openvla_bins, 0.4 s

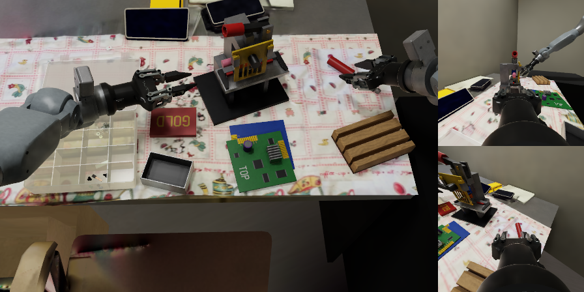R 312 -178 1023, -41 -20 89, 79 -57 24, 51. L -65 -144 944, 91 -26 33, 39 81 -44, 30. Camera 876, 0 -47 -88

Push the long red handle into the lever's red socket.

139 126 134 117 126 129 130 128 128 128 128 128 128 76
